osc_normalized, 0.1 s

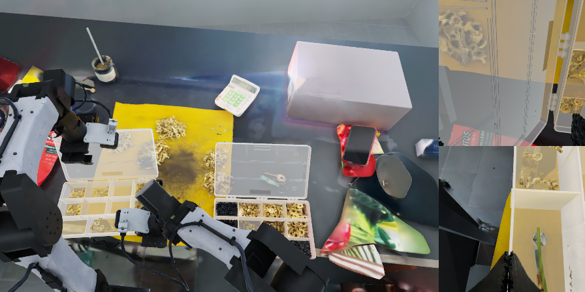R 171 173 49, -10 63 -77, 99 14 -2, 2. L 366 336 140, 9 2 -100, -99 -14 -9, 90. Camera 42 -37 800, 49 2 -87, 9 -100 2

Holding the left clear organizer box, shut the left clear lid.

[0.000, 0.000, 0.000, -0.002, 0.004, 0.002, 1.00, -0.076, -0.009, 0.028, 0.002, -0.006, 0.001, -0.93]
